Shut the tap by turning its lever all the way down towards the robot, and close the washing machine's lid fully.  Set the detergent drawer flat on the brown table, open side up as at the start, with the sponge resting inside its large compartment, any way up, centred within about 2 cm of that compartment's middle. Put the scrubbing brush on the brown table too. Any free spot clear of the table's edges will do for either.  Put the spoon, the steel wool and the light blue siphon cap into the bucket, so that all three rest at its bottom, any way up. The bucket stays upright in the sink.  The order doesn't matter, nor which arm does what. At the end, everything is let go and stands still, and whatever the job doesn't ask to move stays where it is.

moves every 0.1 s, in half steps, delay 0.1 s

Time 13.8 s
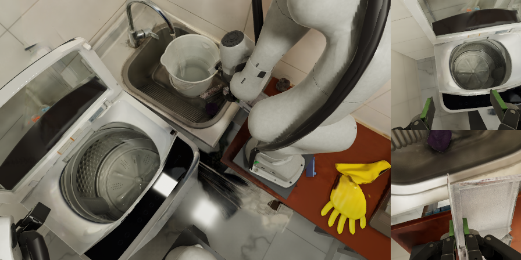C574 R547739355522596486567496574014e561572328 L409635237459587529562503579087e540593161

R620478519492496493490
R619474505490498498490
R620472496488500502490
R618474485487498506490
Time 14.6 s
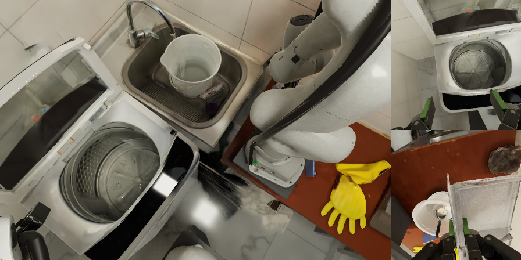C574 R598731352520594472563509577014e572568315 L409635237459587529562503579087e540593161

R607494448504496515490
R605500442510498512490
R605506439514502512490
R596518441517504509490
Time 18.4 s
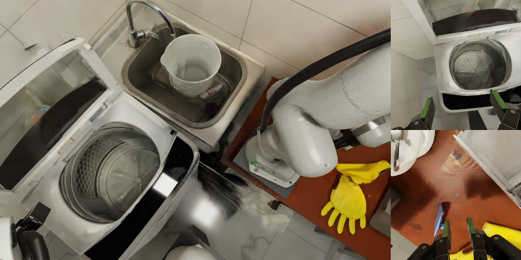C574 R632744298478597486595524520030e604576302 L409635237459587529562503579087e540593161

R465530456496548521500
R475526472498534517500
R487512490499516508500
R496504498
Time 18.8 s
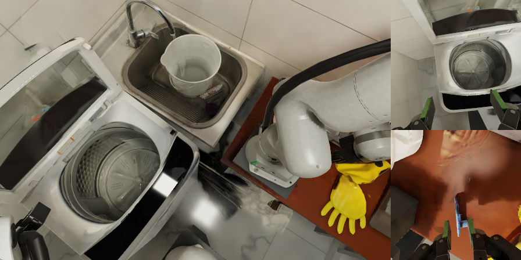C574 R625749289462592493592537489030e610580297 L409635237459587529562503579087e540593161

hold
hold
hold
hold
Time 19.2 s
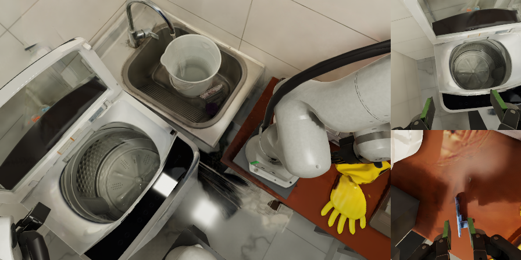C574 R624749289461592494592538488030e611580297 L409635237459587529562503579087e540593161

R494518492
R489530486
R489536483
R494526489502498499500
R495518494
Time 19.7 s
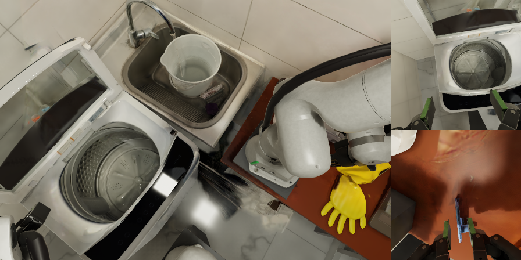C574 R622754287461592494592538488030e616584296 L409635237459587529562503579087e540593161

R492518496
R493518498
R496512498
R499510498
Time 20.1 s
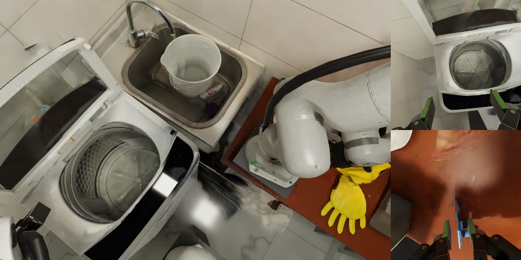C574 R621758286462592494592537488030e619587296 L409635237459587529562503579087e540593161

R496512498
R495516497
R497512500
R502504499
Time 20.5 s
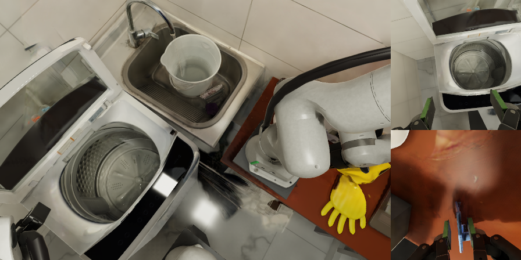C574 R620760286462592494592537488030e621588296 L409635237459587529562503579087e540593161

hold
R500500500501500502470
R500500500501500502470
R500500500501500502472
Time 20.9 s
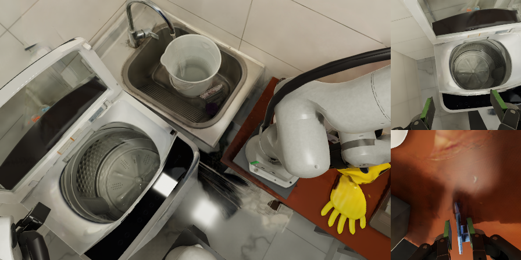C574 R620760286462592494592538488024e621589296 L409635237459587529562503579087e540593161

R500500500500500500481
R500500500500500500490
R500500500500500500495
R500500500500500500495
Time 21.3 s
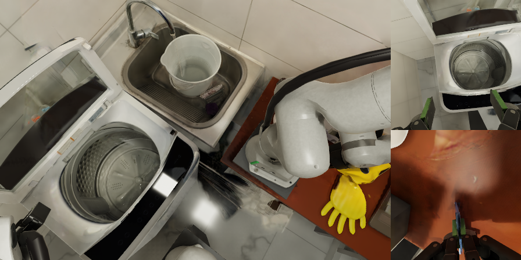C574 R620760286461592494592538489006e620588295 L409635237459587529562503579087e540593161

R508470517500500500495
R515442532
R516416546498500501495
R510418548
R496432559497498503495
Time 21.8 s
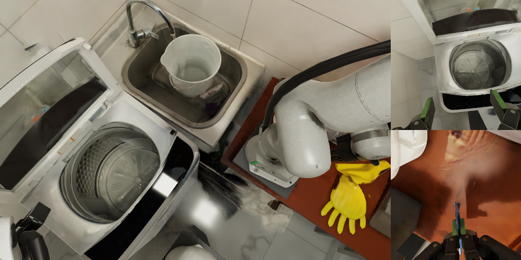C574 R623748292462592494592538489006e609579298 L409635237459587529562503579087e540593161

R484440567497496503495
R458452588493494503495
R444458599493494503495
R426474606493494503495
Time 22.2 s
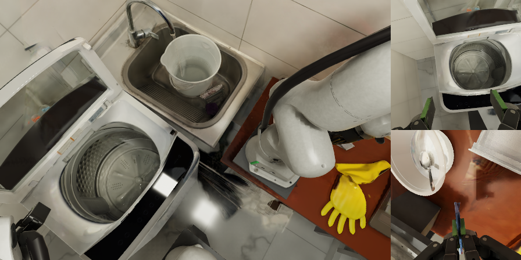C574 R618736308460591489592539491006e594571302 L409635237459587529562503579087e540593161

R423484603493494503495
R415494596494494502495
R413496596494494499495
R404502588496494498495
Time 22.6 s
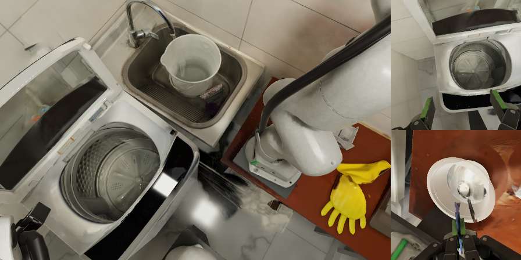C574 R602733328460590481591540494006e585569310 L409635237459587529562503579087e540593161

R403508583497494497495
R399516578499496496495
R396520575501496494495
R394518575503496495495
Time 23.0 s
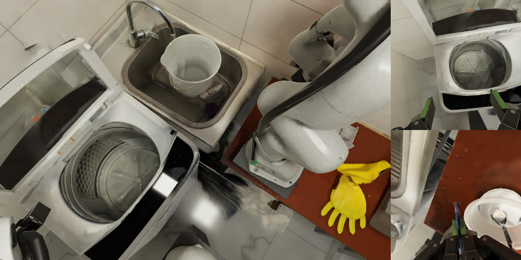C574 R581735345463590477593537498006e579570317 L409635237459587529562503579087e540593161

R394516575503496495495
R396510575505496496495
R395508577505496496495e471514547
R395504577507498497495e467514542
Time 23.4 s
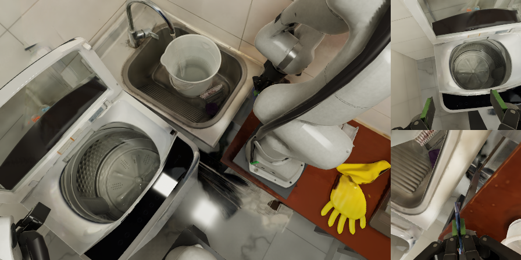C574 R559737361468592478594533503006e575572327 L409635237459587529562503579087e540593161

R394502575506498495495
R399504576507498497495
R403506578506496498495
R399510578506496498495
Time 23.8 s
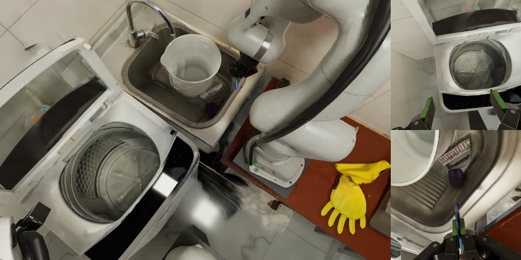C574 R537737377471594483595531507006e569576335 L409635237459587529562503579087e540593161

R400514577506496498495
R403520580506496498495
R406524581505496496495
R415536573505496496495
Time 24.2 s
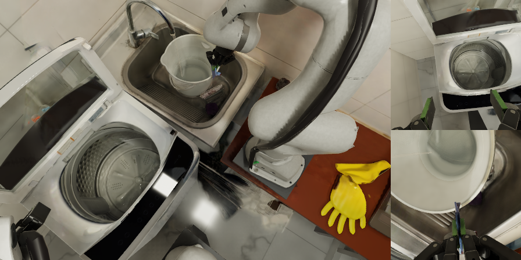C574 R516740393473595486595529512006e562583346 L409635237459587529562503579087e540593161

R424548561505496496495
R443572548503496495495
R448586541503496495495
R457608527503496495495
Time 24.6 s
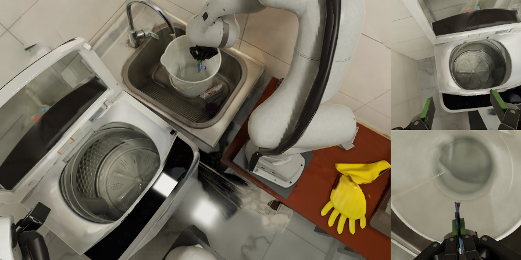C574 R501751404476596488595526516006e552595357 L409635237459587529562503579087e540593161

R465620518503496495495
R481630505502496493495
R484628503502496493495
R489622499502496493495
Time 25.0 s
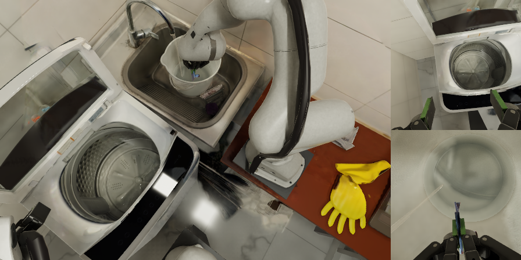C574 R494776406480597489596522519006e542616367 L409635237459587529562503579087e540593161

R490620500502496493495
R493596501
R494572502500498497495
R496544501
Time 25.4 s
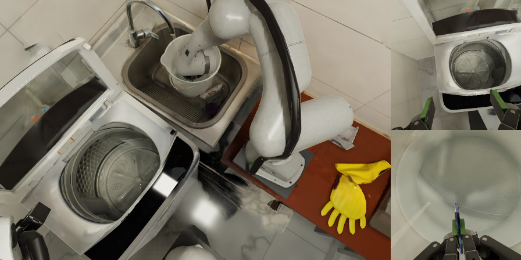C574 R492798405484598489596518522006e534635371 L409635237459587529562503579087e540593161

R498536501500498497495
R498520501500498497521
R498508501500500497521
R502500499500500500520
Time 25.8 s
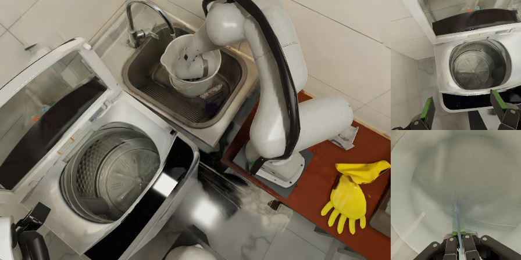C574 R492804405485598489596517523010e532641371 L409635237459587529562503579087e540593161

R504502499500500500511
hold
hold
hold
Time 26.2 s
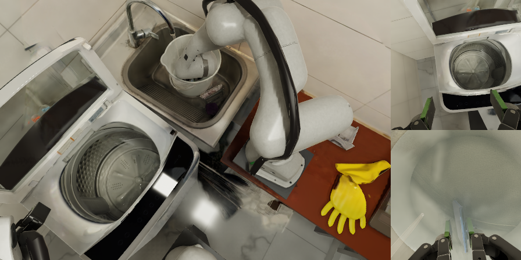C574 R492804405485598489596517522027e533640371 L409635237459587529562503579087e540593161

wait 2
R506470498
R512438498
R518396493496500498540
R520380489493502498540
R515376483489508496538
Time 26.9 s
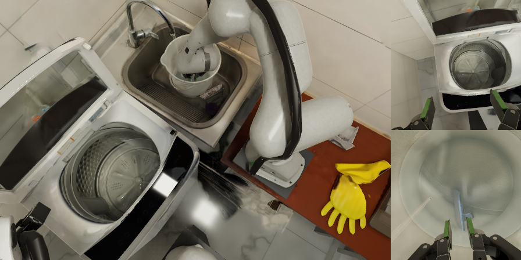C574 R494790405486598488596517522032e534627369 L409635237459587529562503579087e540593161

R510380477487514493530
R502384470484518490521
R498386468482522487513
R499394454485526478500
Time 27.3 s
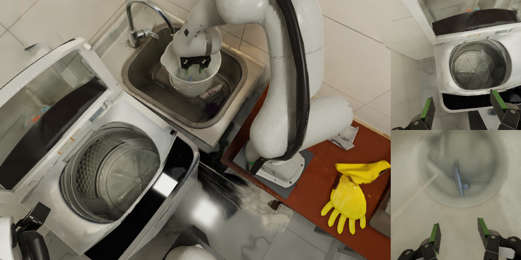C574 R495765401489597480599513509064e535605359 L409635237459587529562503579087e540593161

R505402445490528472500
R511426427498528463500
R513442420503528459500
R514472425510526458500
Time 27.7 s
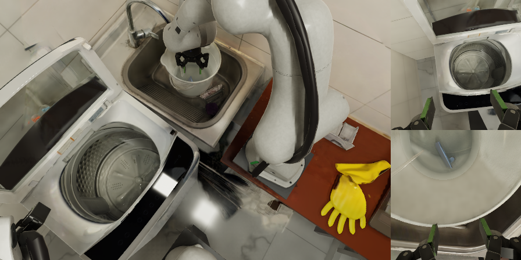C574 R495746388504597474599492488066e530590344 L409635237459587529562503579087e540593161

R509486428517524461500
R507510435521524463500
R505520439524524466500
R506544449529524469500
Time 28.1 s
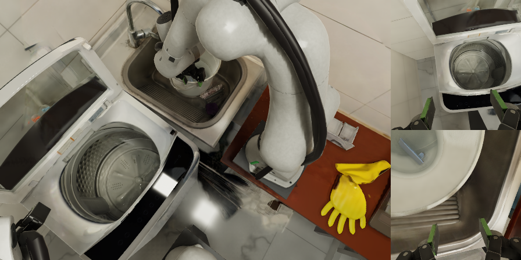C574 R496745372527595482589469467066e521587331 L409635237459587529562503579087e540593161

R507562454533524471500
R510588461534522475500
R510602471535522480500
R521610488536528487500
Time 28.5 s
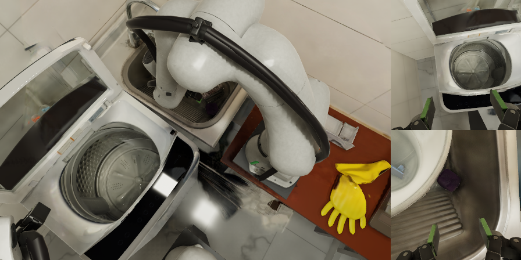C574 R498759361543590497574462444066e505597322 L409635237459587529562503579087e540593161

R529608495534530491500
R543598506529536497500
R551594516527540502500
R548576518521534504500
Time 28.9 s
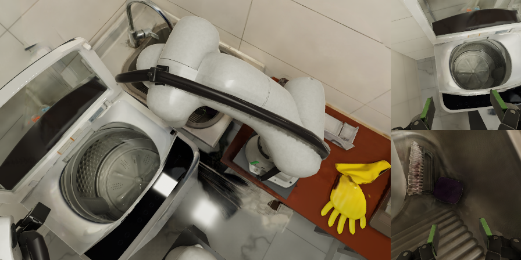C574 R506781360549587506555474420066e491617317 L409635237459587529562503579087e540593161

R537562514515526503500
R512528503507514502500
R500506500
R494496499
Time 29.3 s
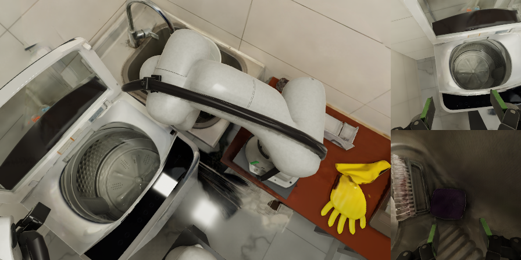C574 R512792362548587506542483411066e488628319 L409635237459587529562503579087e540593161

R500496500
hold
hold
hold
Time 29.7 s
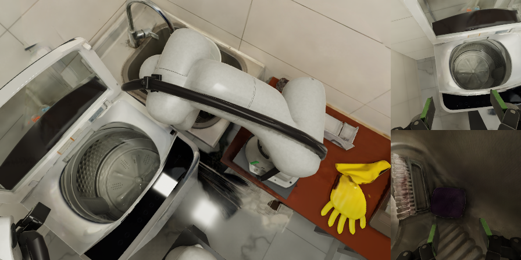C574 R512791362548587506542483411066e488628320 L409635237459587529562503579087e540593161

hold
R513516510501502502500
R525534518504506502500
R532552521502504499500
R524556514497500497500
R512542508493496495500
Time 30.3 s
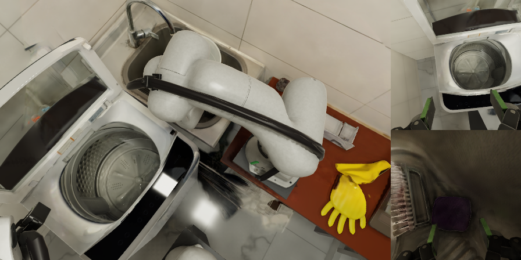C574 R517798366549587506540484410066e488635323 L409635237459587529562503579087e540593161

R512532506493496495500
R508524504495498497500
R507522502496498495500
R503512500
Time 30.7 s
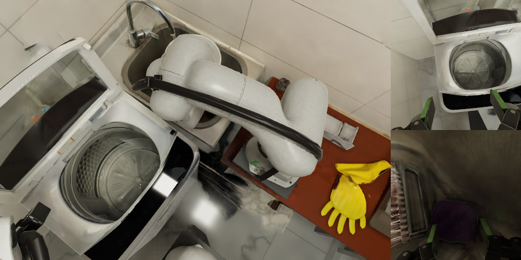C574 R520805367551586504542479412066e488641326 L409635237459587529562503579087e540593161

R500504500
R498502501505500506500
R497504503509500511500
R498504501511502514494
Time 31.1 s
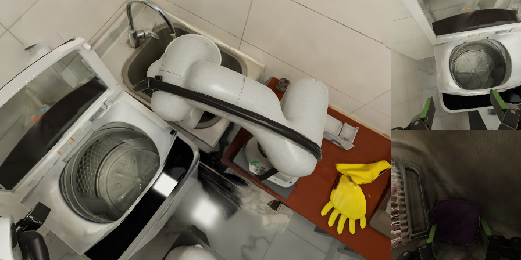C574 R520806367550587505542481411066e488643326 L409635237459587529562503579087e540593161

R497504503510502512494
R495504504510502512489
R495506504511502514494
R498504501506502508495
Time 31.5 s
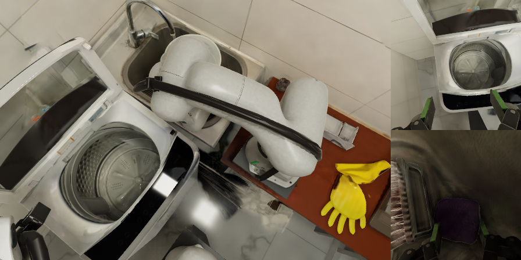C574 R519806368541590511542492410057e488643326 L409635237459587529562503579087e540593161

R503502497
R499500498500500500460
R499500498500500500460
R500500500500500500460
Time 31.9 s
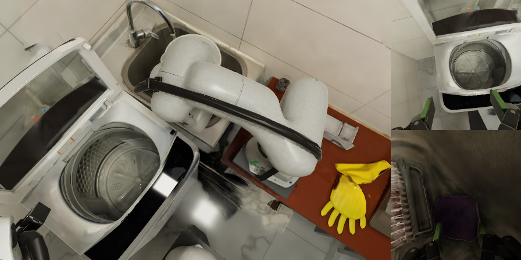C574 R519807368539591513542494410048e488643326 L409635237459587529562503579087e540593161

R502502499500500500460
R499492496500500500465
R500488490499500498473
R498482488499500498475
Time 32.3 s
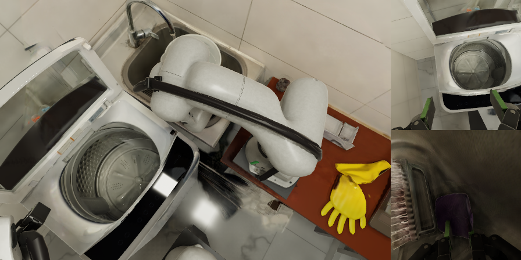C574 R518805369539591513542495410026e488642325 L409635237459587529562503579087e540593161

R497478493500500500475
R497478497500500500478
R500480497500500500485
R498480494500500500490
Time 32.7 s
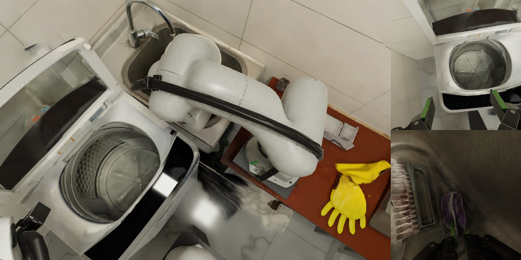C574 R517801368539591513542495410010e488638324 L409635237459587529562503579087e540593161

R498478494500500500492
R497486497500500500492
R500494500499500498492
hold
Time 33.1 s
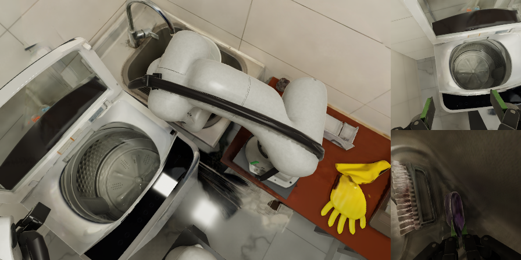C574 R517798367539591512542494410008e488634323 L409635237459587529562503579087e540593161

hold
hold
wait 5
R488480489498498501492
R475458479497494503492
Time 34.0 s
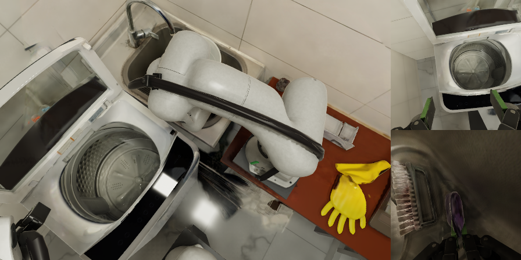C574 R517798367539591512543494410008e488633323 L409635237459587529562503579087e540593161

R475436472487478503492
R484430474480464503492
R496428485474448506492
R498424488469436509492
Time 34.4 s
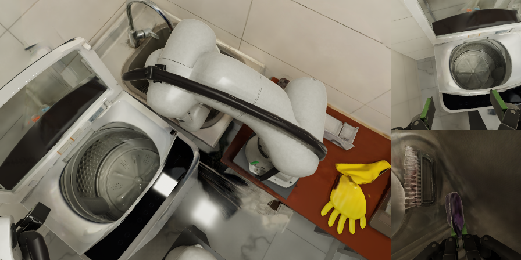C574 R512786363535593510561486422008e492620322 L409635237459587529562503579087e540593161

R509420492470438511493
R521418501474442513493
R542414517480448513493
R554410526484454515493
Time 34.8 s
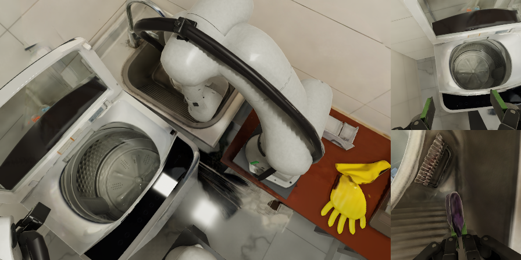C574 R514769363524597505590480461008e507601331 L409635237459587529562503579087e540593161

R569410535487462516493
R573414536490466516493
R586428531493466513493
R592436521494466512493
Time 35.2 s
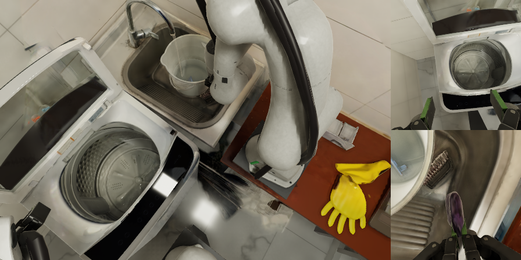C574 R529751371512599502599488490008e532584337 L409635237459587529562503579087e540593161

R602452508496464511493
R609460505496464511493
R612474492499464508493
R612480490501460507493
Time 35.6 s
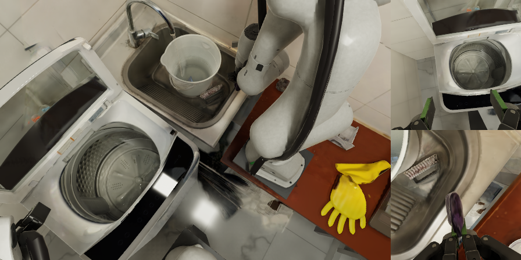C574 R551742374505600502598495517008e557576335 L409635237459587529562503579087e540593161

R614482483501462504493
R613482484503464503493
R613484481503464500493
R611486475503462497493
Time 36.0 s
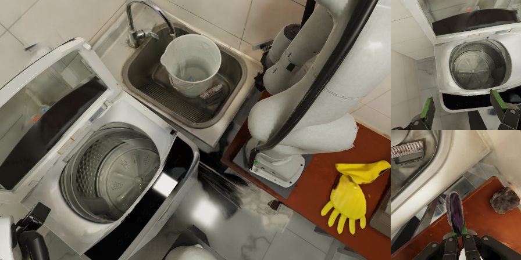C574 R576739371501600504590497543008e574573330 L409635237459587529562503579087e540593161

R610486471502464496493
R609484469502466493493
R611486457501472494493
R605488449498476494493
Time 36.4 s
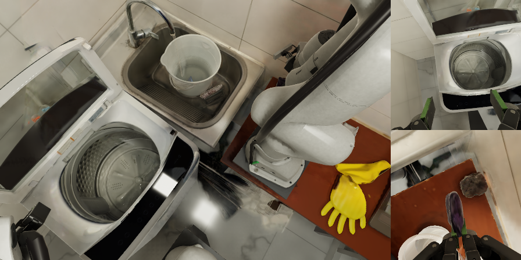C574 R600736365504600506576493565008e584572321 L409635237459587529562503579087e540593161

R603488440496482495493
R599486438496484495493
R594488432496488498493
R595490427496490498493
